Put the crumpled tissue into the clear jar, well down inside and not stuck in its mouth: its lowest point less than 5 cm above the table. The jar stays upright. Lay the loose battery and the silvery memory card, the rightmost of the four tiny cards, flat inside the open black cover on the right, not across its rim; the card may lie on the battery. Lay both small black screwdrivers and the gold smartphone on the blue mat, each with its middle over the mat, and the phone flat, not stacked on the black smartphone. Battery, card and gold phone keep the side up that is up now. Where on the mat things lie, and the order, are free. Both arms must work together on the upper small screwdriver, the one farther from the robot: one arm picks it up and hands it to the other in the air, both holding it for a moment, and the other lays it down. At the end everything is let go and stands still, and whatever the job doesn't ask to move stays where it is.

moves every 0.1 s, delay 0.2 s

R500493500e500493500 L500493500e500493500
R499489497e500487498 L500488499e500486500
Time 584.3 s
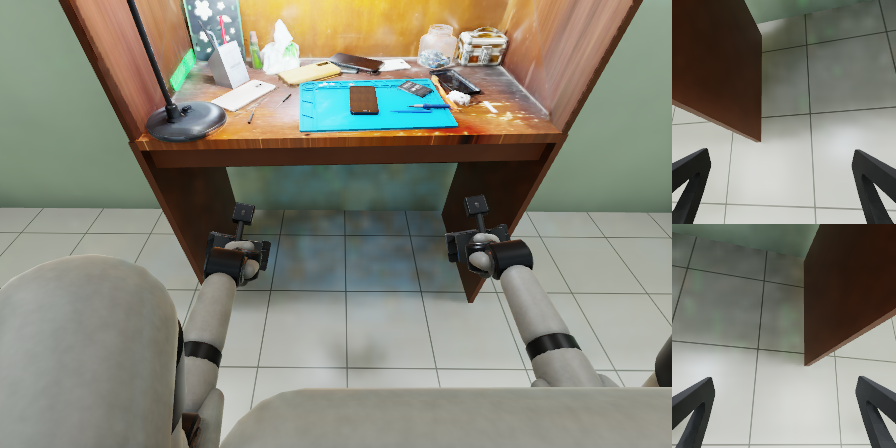C546 R583654387511565575598479504089e575602269 L443657383485566573597524499089e455603267

R500483497e500481498 L500482499e500481500
R499480498e500479499 L500479499e500479500
R499480499e500478499 L500479499e500478500
R499480498e500478499 L500479499e500478500
R499480498e500478499 L500479499e501478500
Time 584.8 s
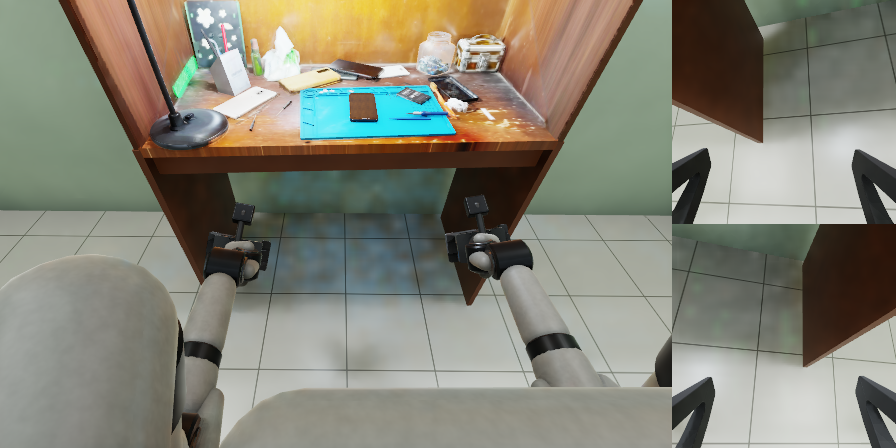C546 R585654385511565575598479503089e576603267 L445657381485566573597524498089e456604265

R499480498e500478499 L500479499e501478500
R499480499e500478499 L500480499e500478500
R499480499e500478499 L500480499e500478499
R499480498e500479499 L499479499e500478499
R499481498e500479499 L500478499e500478500
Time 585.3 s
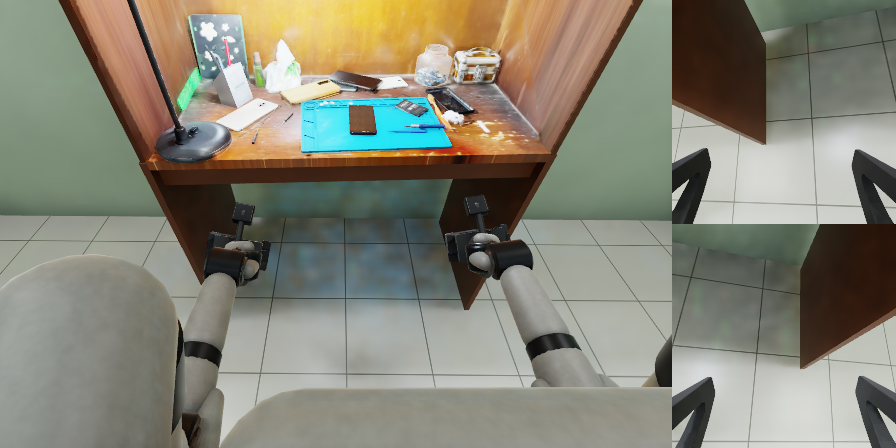C546 R582654387511565575598479503089e573603269 L442657384485566573597524498089e454603267

R499480498e500478499 L500479499e500478500
R499480498e500478499 L500479499e501478500
R498480498e500478499 L500479499e501478500
R498480498e499479499 L500479499e500478500
R499480498e500479499 L500480498e500478499
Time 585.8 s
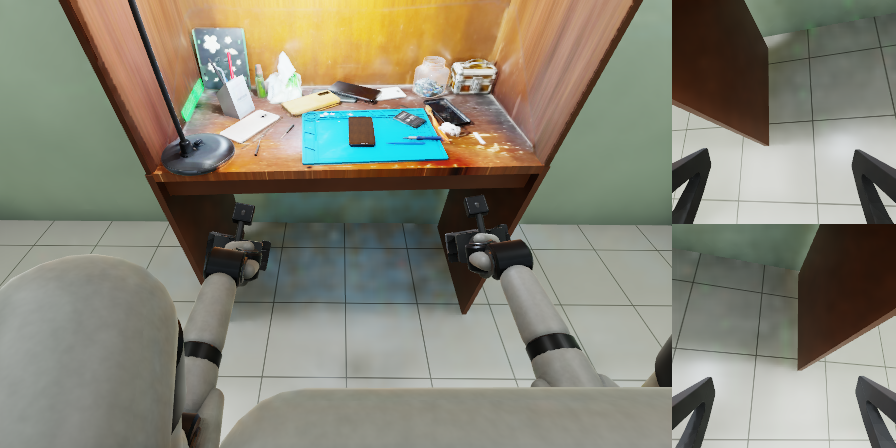C546 R581655384510565575598479504089e573604265 L441658379485566573597524499089e453605262

R499480499e500478499 L499480499e500478500
R499480499e500478499 L500480499e501478500
R499480498e500479499 L500479499e501478500
R500481498e500479498 L500478499e500478500
R499480498e500479499 L499479499e500478499
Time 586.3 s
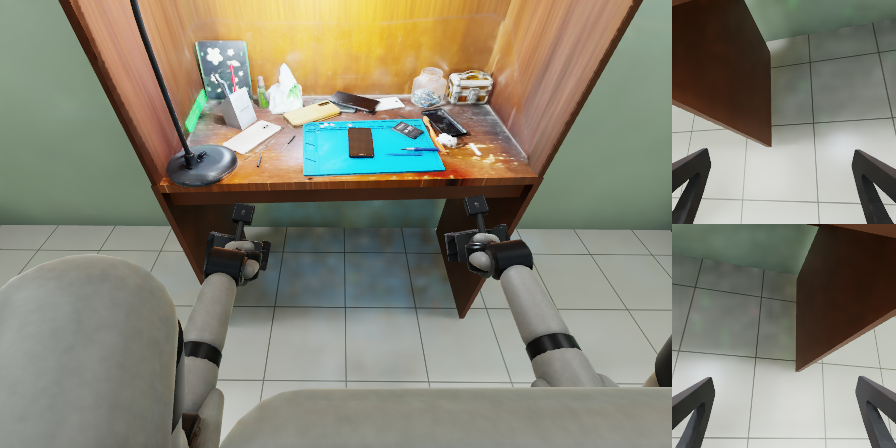C546 R582657385511565575598479504089e575606267 L443660381485566573597524499089e455606264

R499480498e500478499 L500480499e501478500
R499480498e500478499 L500479499e501478500
R500480498e500478499 L500479499e500478500
R499480498e500479499 L500479499e500478499
R499480498e500479499 L499479499e500478499
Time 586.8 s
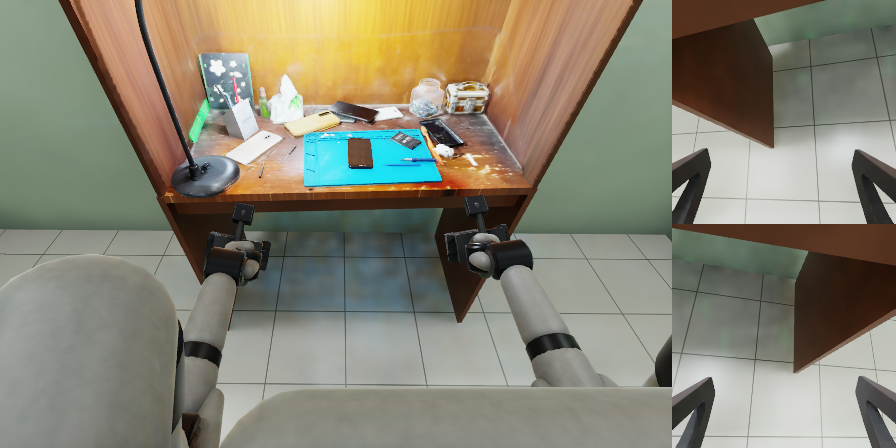C546 R583653384511565575598479503089e574602266 L443656381486566573597524498089e454602264

R499480498e500478499 L499479499e500478500
R499480498e500478499 L500480499e500478499
R499480499e500478499 L500480499e500478500
R499480499e500478499 L500479499e500478500
R499480498e500479499 L500478500e500478500
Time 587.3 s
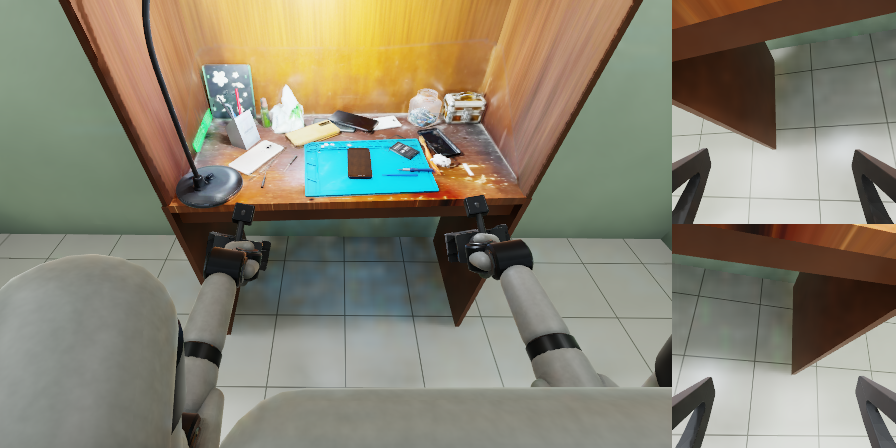C546 R583654387511565575598479504089e575603269 L443657383485566573597524499089e455603266

R499480498e500479499 L500478500e501478500
R499480498e500479499 L500479499e501478500
R499480498e500478499 L500479499e500478499
R499480498e500478499 L500479499e500478499
R499480499e500478499 L499479499e500478499
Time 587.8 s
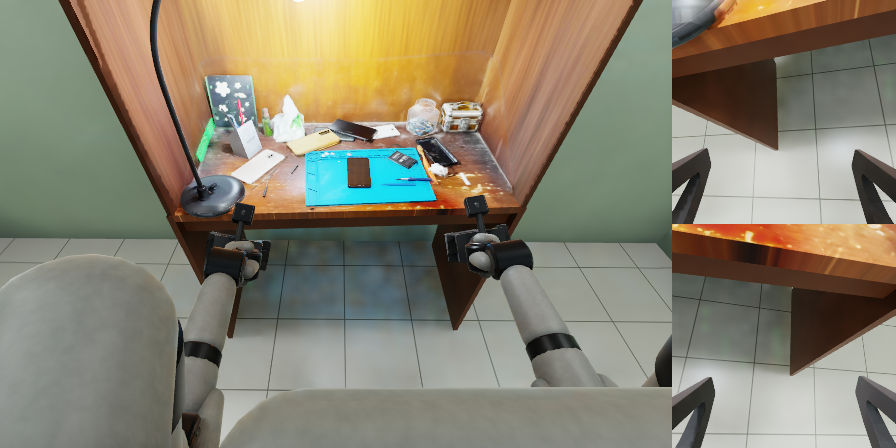C545 R580651386512565575598479502089e570600268 L440654384486566574597524497089e450600267

R499480499e499478499 L499479499e500478500
R499480498e499479499 L499480499e500478500
R500480498e500478499 L500479499e501478500
R500480498e500478499 L500478499e501478500
R500480498e500478499 L500479499e500478499
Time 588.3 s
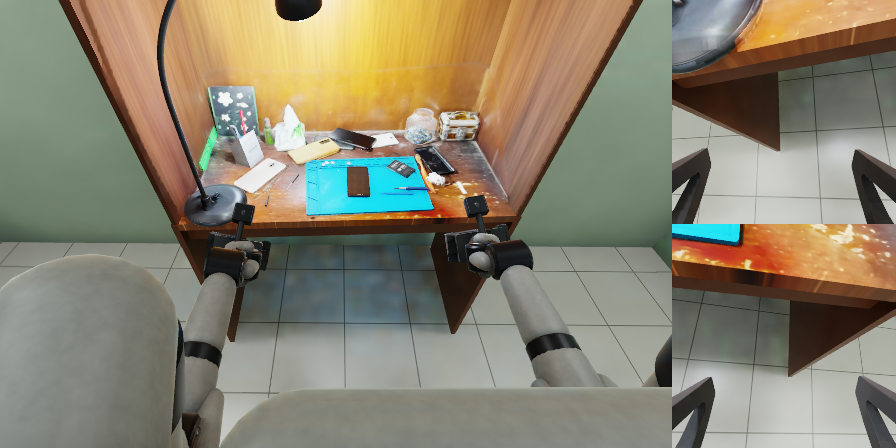C546 R588657389510565575598479505089e582606270 L449660382484566573597524500089e462607266

R499480498e500479499 L500480499e500478500
R500480498e500479499 L500480499e500478500
R499485499e500483499 L499484499e500483500
R500492498e500490499 L499491499e500490499
R499498498e500496499 L500497499e501496500
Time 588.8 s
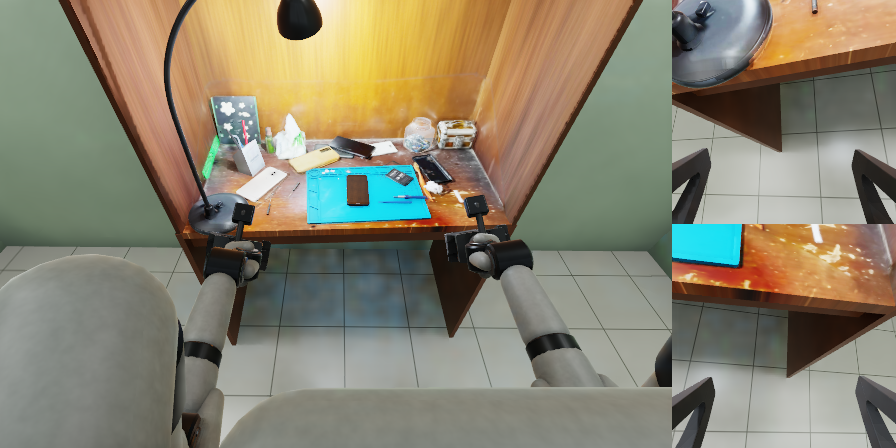C546 R583654388510565575598479504089e575604269 L443657383485566573597524499089e455604266

R499501498e499497499 Le501497500
R499501498e499498499 Le501498500
R499501498e499498499 Le501498500
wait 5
R501499490499498501500 L508498492497503499493
R502499479498496502500 L517497484493507498493
R505501460496493503489 L532498470488513497480
R509504446494492504489 L539500459483516496484
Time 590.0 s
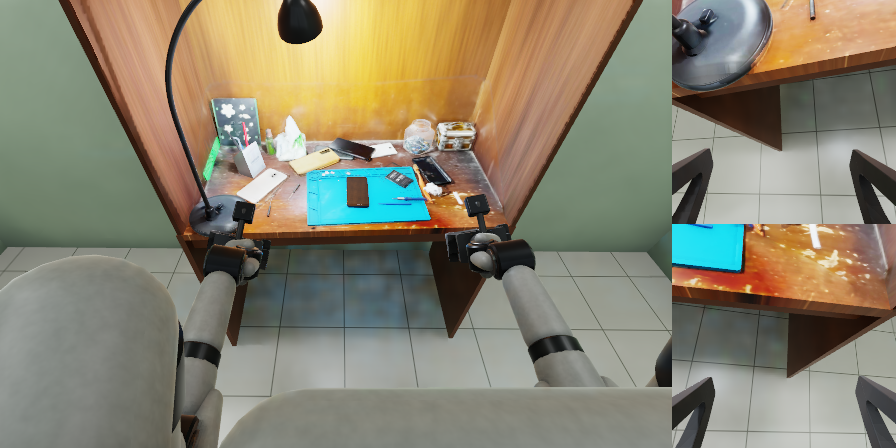C546 R583652384509565575598480505089e576603264 L445655380487568572597523495084e454603264

R511505436493490505484 L545500453481518496474
R509506433492489505491 L545498452480518497483
R508505432492489505486 L544497454480517497475
R506504432492489505492 L540496457481515497486
R505504436493490505488 L528492473488511498486
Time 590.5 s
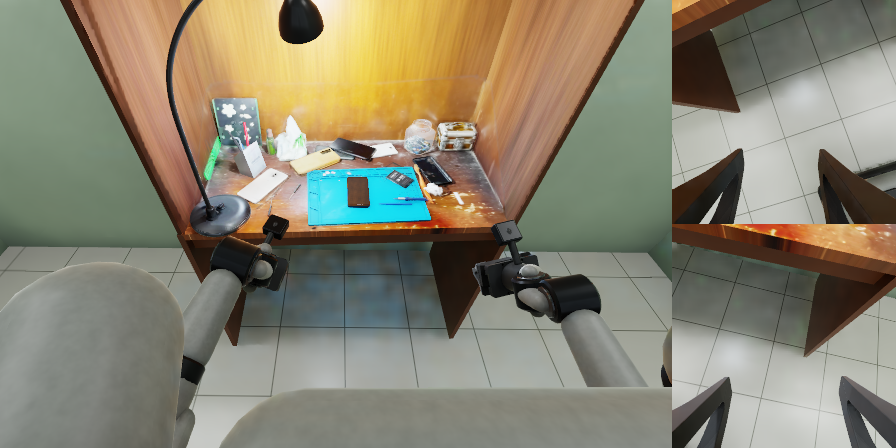C546 R588651355491571569597490523064e589602238 L470656356512589544591507460040e444600259

R503505439493490505493 L520494482492508499495
R501505454494492504492 L508498491496503500500
R500504468496495503500 L503498497
R497502484498497503500
R499498496 Le497496503
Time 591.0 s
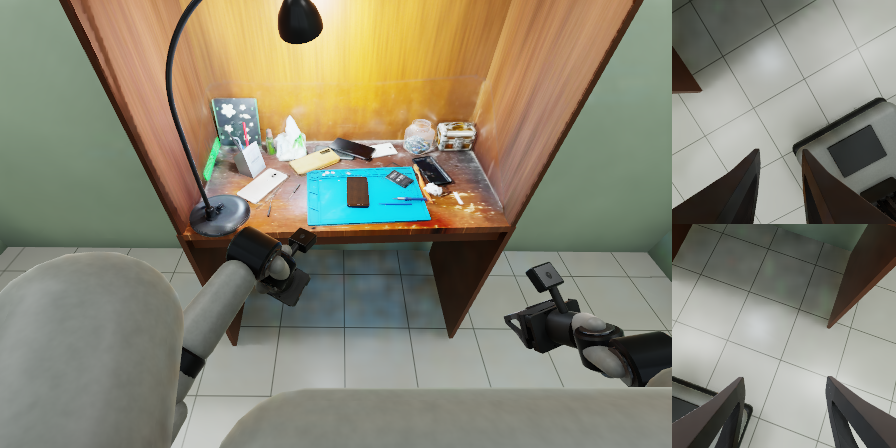C546 R591652329478577560594500535048e594597218 L479654347518594530586500449026e441597261

R497499500 Le497496503
R498498500 L498498502
R499498500 L499499502
R498498501
hold
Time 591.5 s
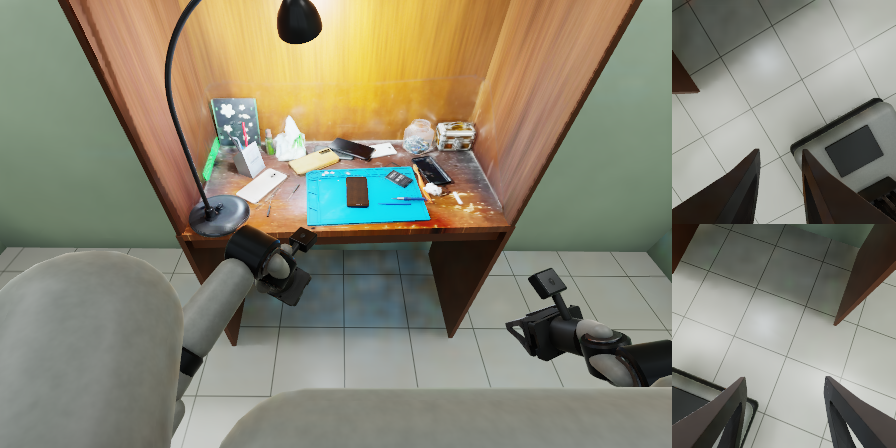C546 R591652329476577560593500536048e594596216 L479653347519594530586499449026e441597261

hold
hold
B505499502
B510499503
B515498503
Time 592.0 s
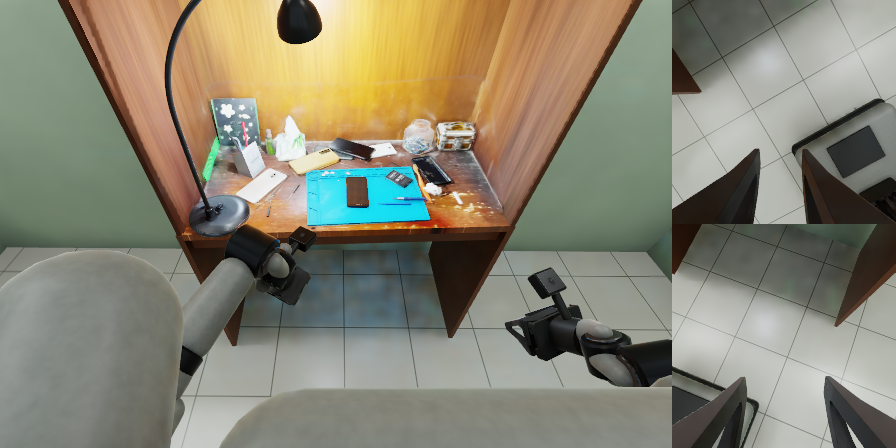C546 R591652329476577560593501537048e594596217 L479653348518594530586500449026e441597262

B518497503
B519497504
B519497504
B520497503
B520497503
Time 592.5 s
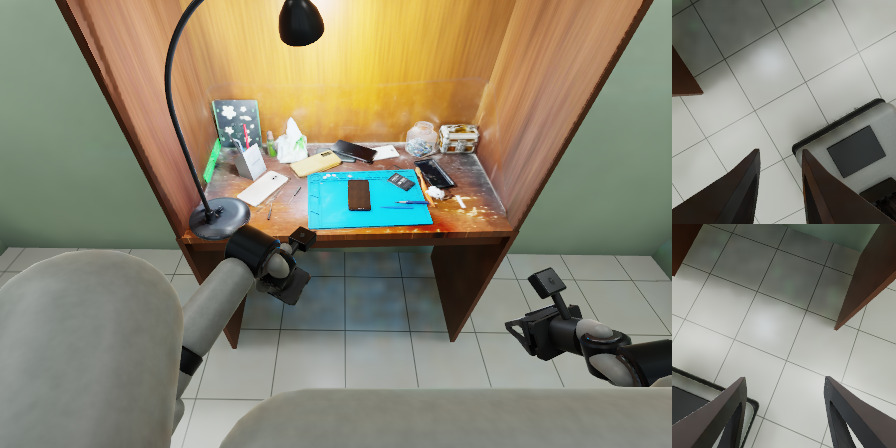C546 R590651332476576560593501537048e594595220 L478653351518594530586500450026e440596265

B520497503
B520497503
B519497504
B519497504
B519496503
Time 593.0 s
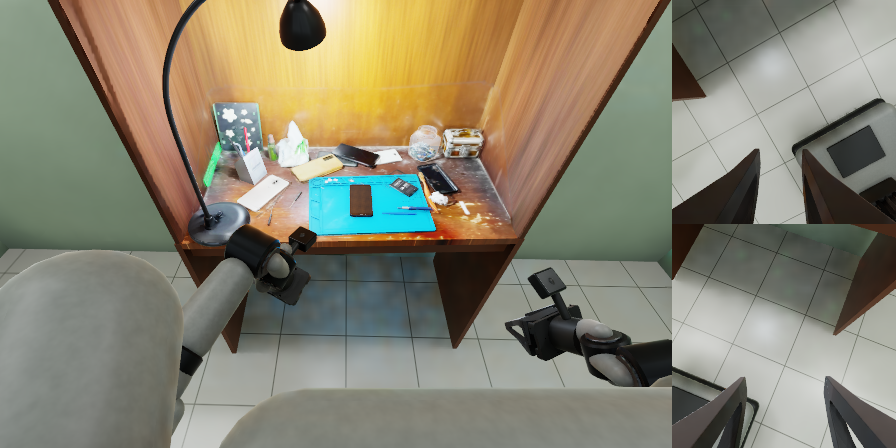C546 R593650332475576560593501537048e597594219 L482651350518594531587500450026e444595264

B520496503
B520496503
B520497503
B520497503
B519497503
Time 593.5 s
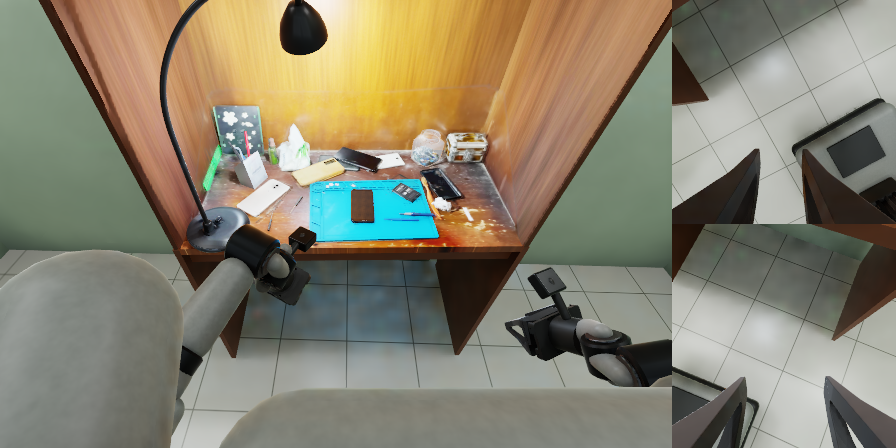C546 R591652332475576559592501538048e596596219 L479654349518594531587500451026e442597262

B519497504
B519497504
B520497504
B520497503
B520497503
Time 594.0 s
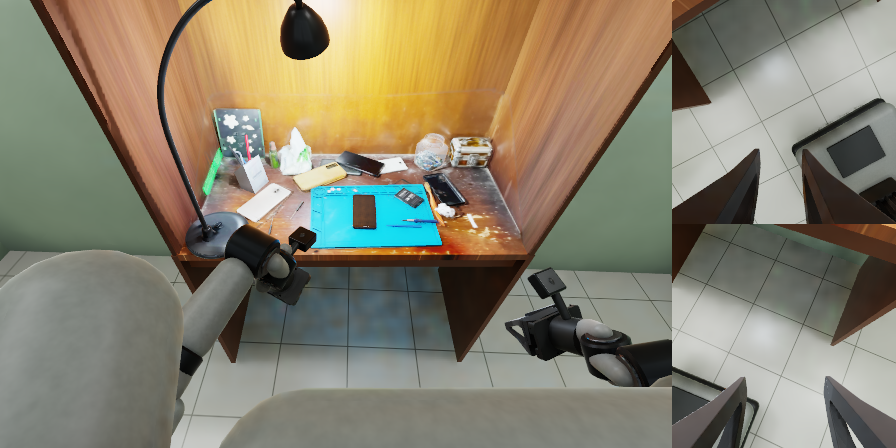C546 R587653330476576560593501537048e591597217 L476654349518594530586500449026e437598263

B520496503
B519496503
B519496503
B519497503
B520497504
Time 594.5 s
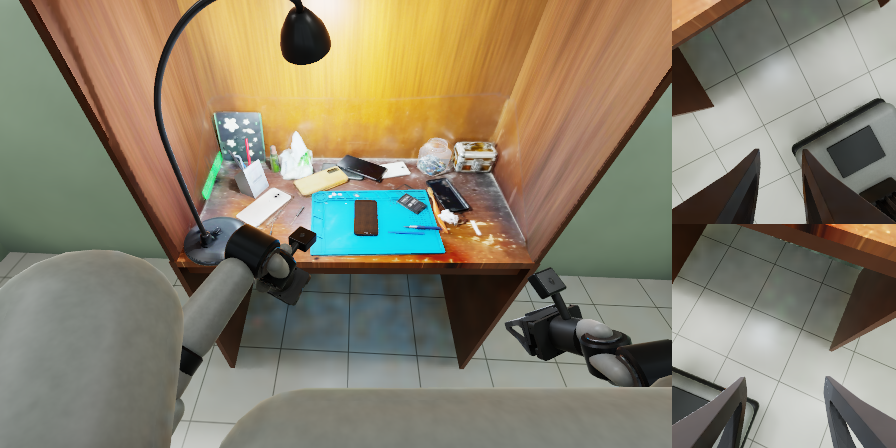C546 R589653331476576560593501537048e593597218 L478655350518594530586500449026e439599264

B520497504
B520497503
B520497503
B519497503
B519497503
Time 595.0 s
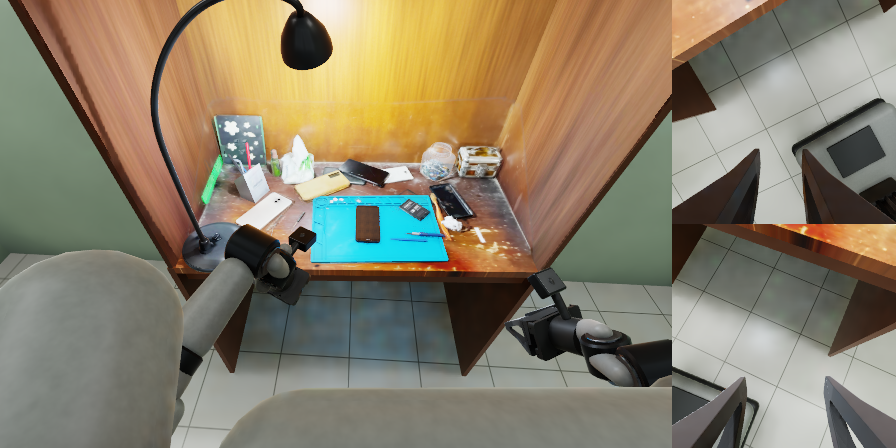C546 R589652331477576560593501536048e591596218 L478654351518594530586500448026e438597265

B519496504
B520496504
B520496503
B520497503
B520497503
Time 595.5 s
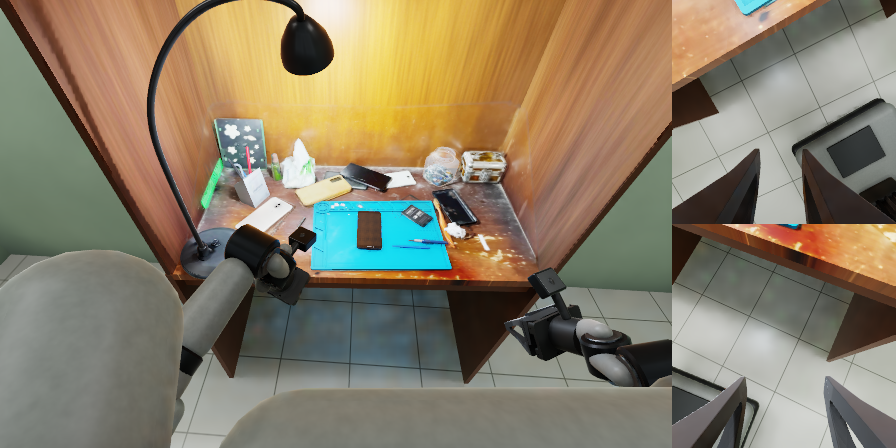C546 R587651331476576560593501537048e590595219 L475652350518594530586500449026e437596264

B519497503
B519497504
B519497504
B520497503
B520496503
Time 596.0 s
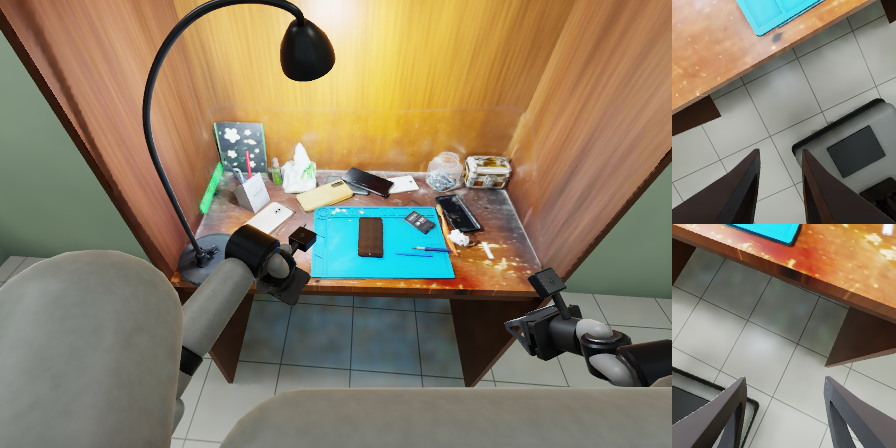C546 R588653330476576560593501537048e591597217 L476654348518594530586500449026e438598263

B520496503
B520496504
B519497503
B519497503
B519497503
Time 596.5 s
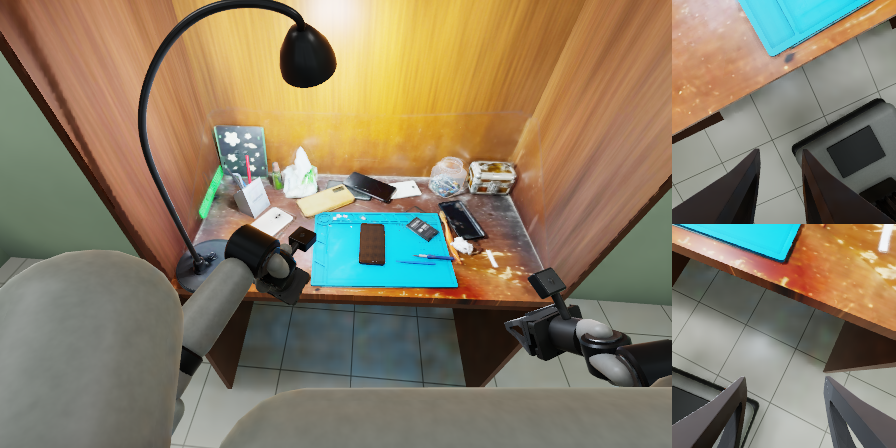C546 R592651329475576560593501537048e596594217 L480652347518594531587500450026e442596261

B519497503
B520497503
B520497504
B520496504
B520496503
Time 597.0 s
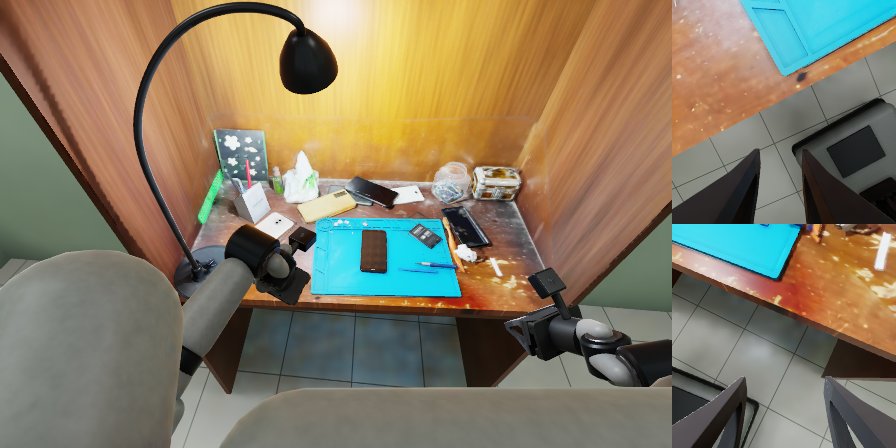C546 R591650329476576560593501536048e593594216 L479652348518594530586500449026e440596263

B520496503
B519497503
B519497504
B519497504
B519497503
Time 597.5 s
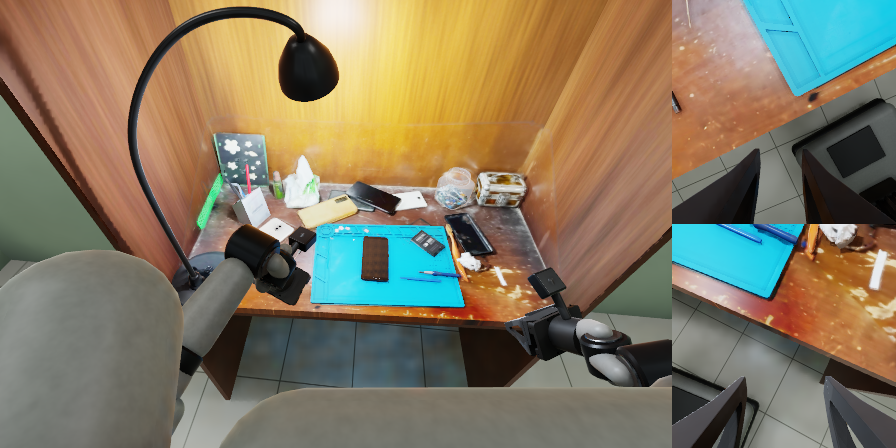C546 R591651333475576560593501538048e595595221 L479653351518594531587500450026e442597265

B520496503
B520496503
B520496503
B520497504
B519497504
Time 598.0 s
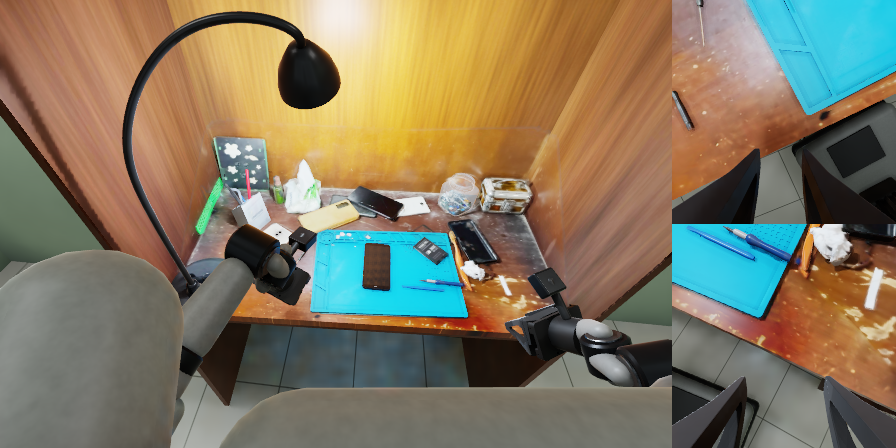C546 R587654334476576560593501537048e591598222 L475656353518594530586500450026e437599266

B519497503
B519497503
B520497503
B520497503
B520496503
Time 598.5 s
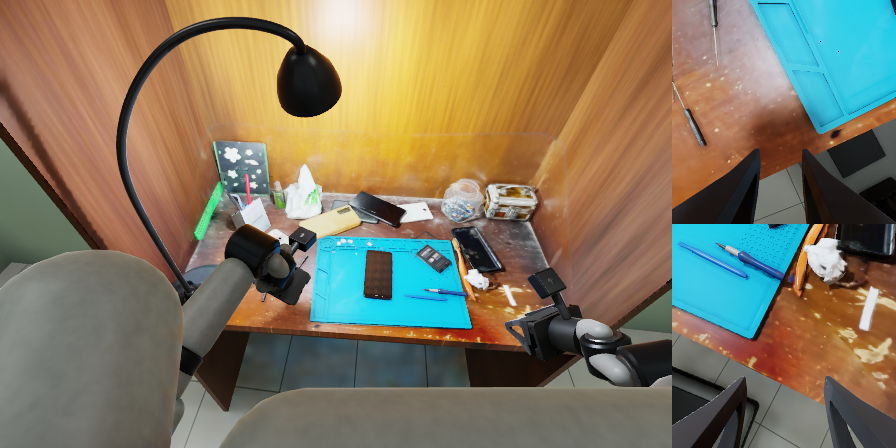C546 R590650331476576560593501536048e592594219 L478652351518594530586500449026e439595265

B520496504
B519496504
B519497503
B519497503
B519497503
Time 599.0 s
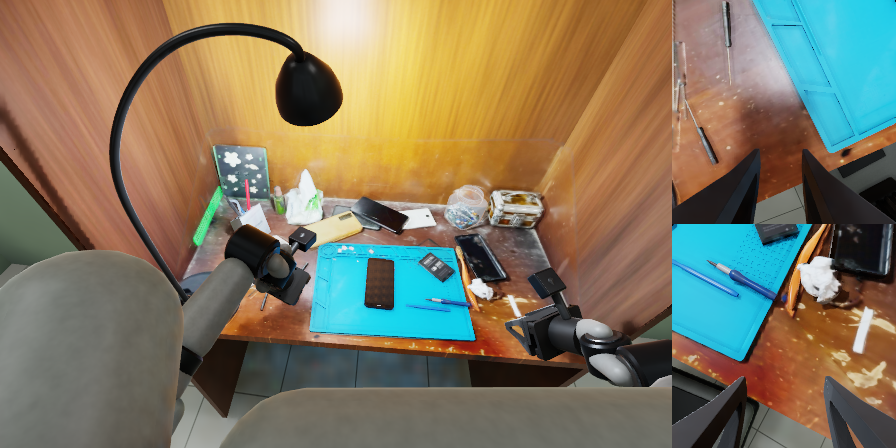C546 R590654331476576560593501537048e593597219 L478655350518594530586500449026e440599264

B520497503
B520497503
B520497504
B520497504
B519497503
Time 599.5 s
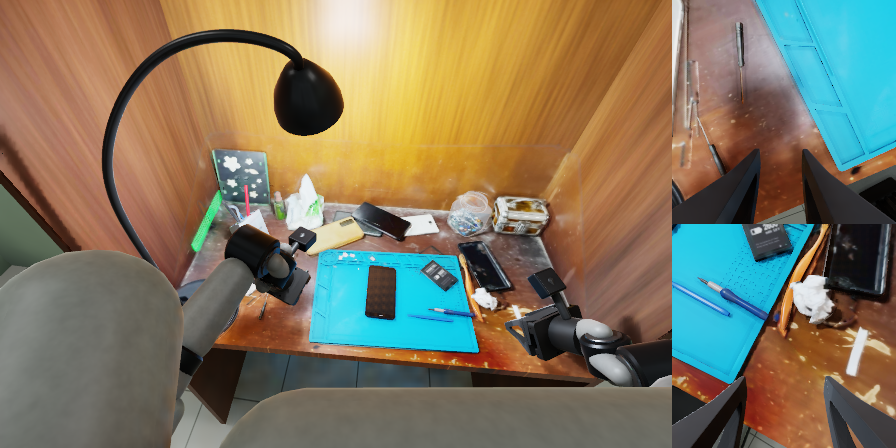C547 R590654329476576560593501537048e594598216 L478656347518594530586500450026e440599261

B519497503
B519496503
B519496503
B520496503
B520497504
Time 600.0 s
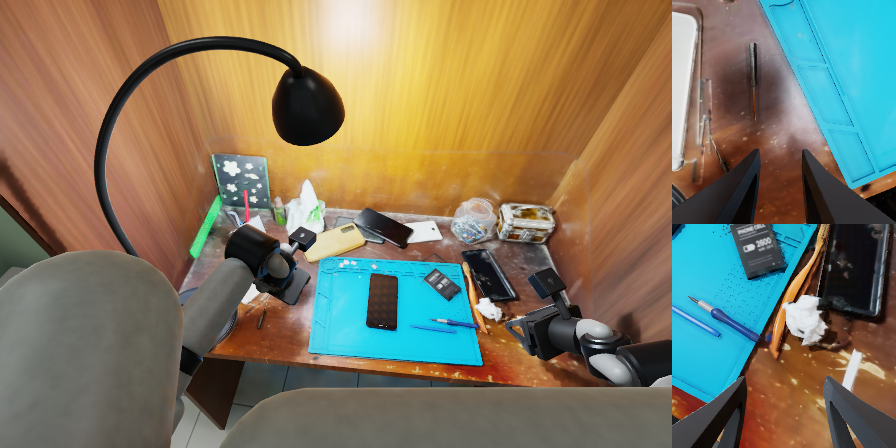C546 R591653330475576560593501537048e595597218 L479655348518594531587500450026e441598262

B520497504
B520497503
B520497503
B519497503
B519497503
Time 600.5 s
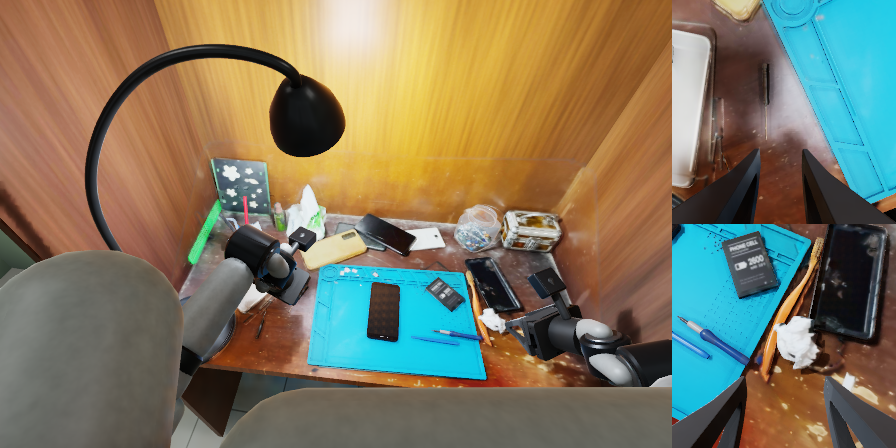C546 R590653332476576560593501537048e593597220 L478654351518594530586500450026e440598265

B519497504
B519497503
B520497503
B520497503
B520497503
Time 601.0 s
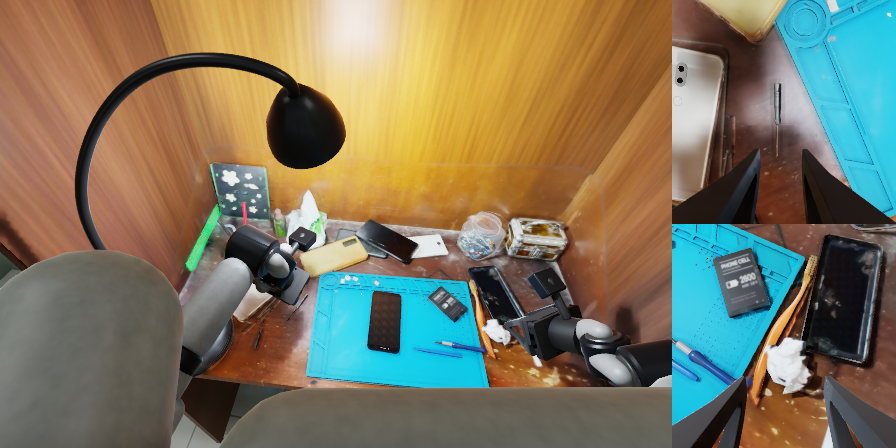C546 R593654331476576560593501537048e596598218 L481656350518594530586500449026e443599264

B520497504
B515498503
B510499501
B505500501
hold
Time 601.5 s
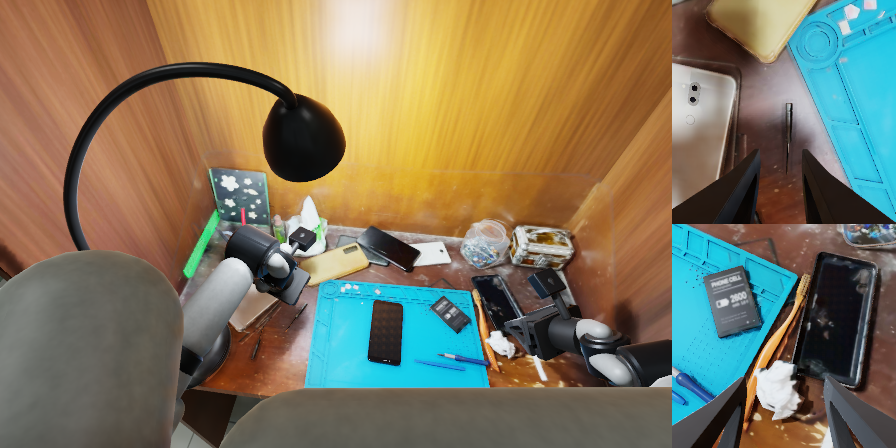C546 R594652328475576560593501538048e598596215 L482653345518594531587500450026e444597259

hold
hold
R500504497500494500500
R500509495500487500500
R503524490499481499500
R505535488498478498500
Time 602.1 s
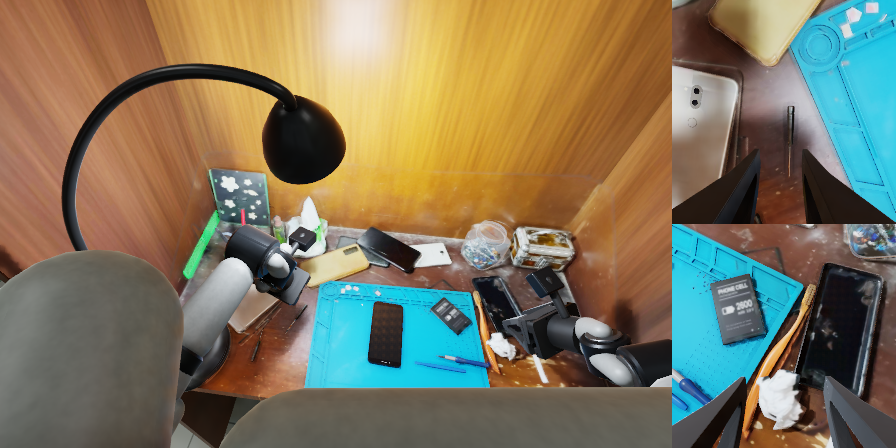C546 R592652328469575558589501546048e600594215 L482653345518594531587500450026e444597259

R502533490498486499500
R502524496499495499500
R501507505
R502500505
R503498502
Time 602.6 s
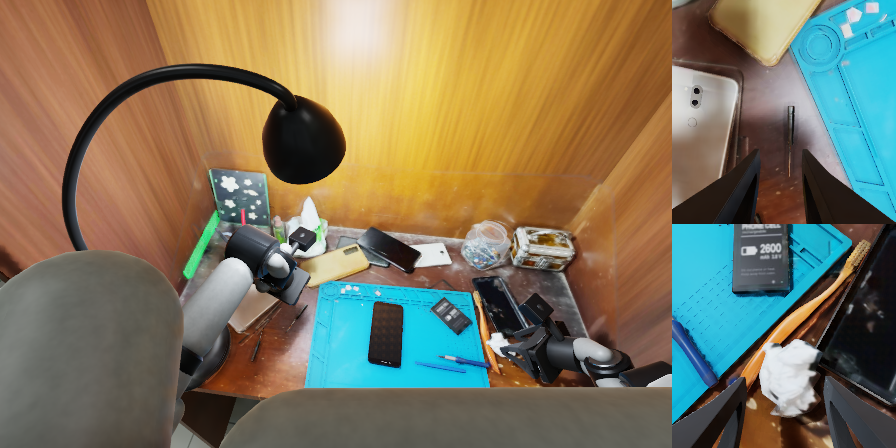C546 R592666323458577549578502563048e605591218 L482653345518594531587500450026e444597259

R503499501
R503499501
R503499501
R502499501
R502499501
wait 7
R500504500500501500505
R501509500500502500505
R500514500
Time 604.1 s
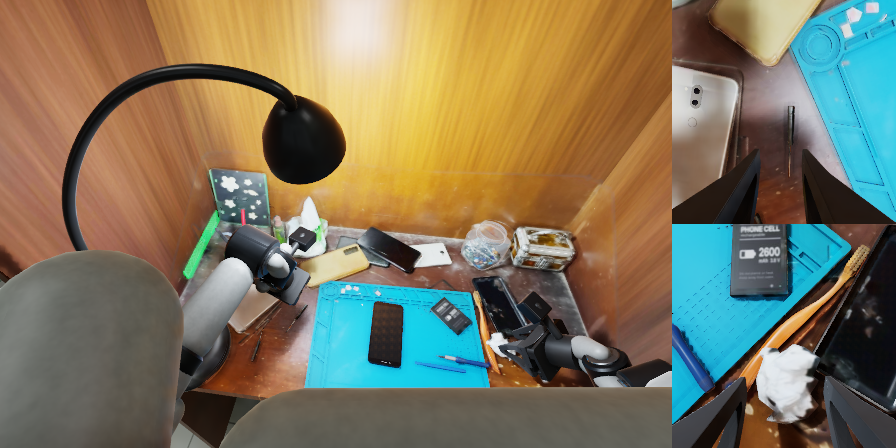C546 R593666323459577549578501563049e605591219 L482653345518594531587500450026e444597259

R497516499
R498512500
R498507501
R498504500
R497503500
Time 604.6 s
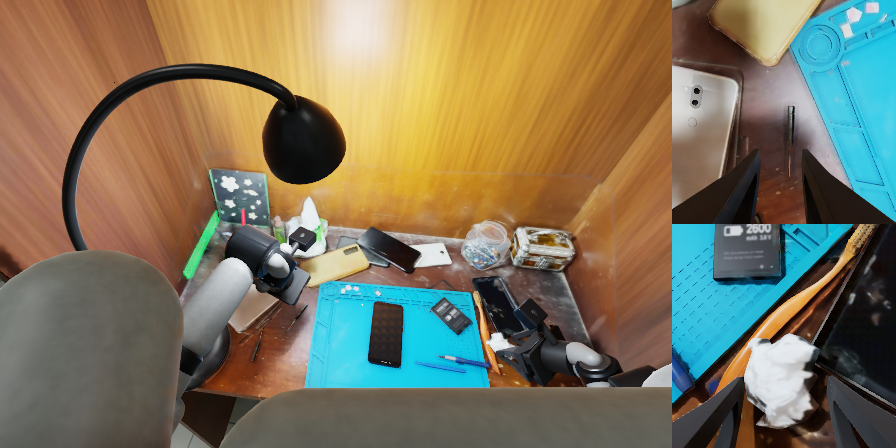C546 R594672324460577550579501562052e604592220 L482653345518594531587500450026e444597259

R497502500500500501495
R497501499500500501495
R498500499500500500492
R497500499500500500492
R497500499500500501492
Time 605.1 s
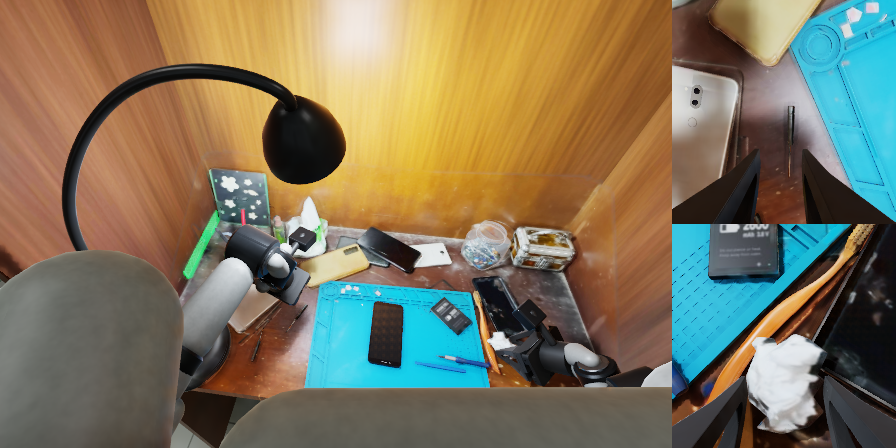C546 R594673324461577550579500561047e604593221 L482653345518594531587500450026e444597259

R497501498499500501492
R497500499500500501492
R498499499500500500492
R499500499500500500495
R500499500500500500495
